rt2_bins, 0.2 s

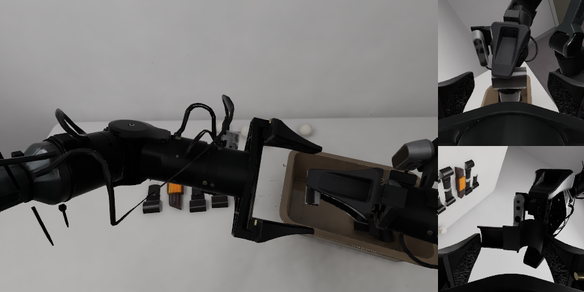R 197 -101 299, 47 86 -18, -36 38 85, 79. L 182 -72 318, -12 -97 -20, -87 20 -46, 93. Camera 17 31 586, 66 1 -75, 0 -100 -2

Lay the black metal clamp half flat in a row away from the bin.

0 128 128 128 128 128 128 81 128 128 128 128 128 128 16
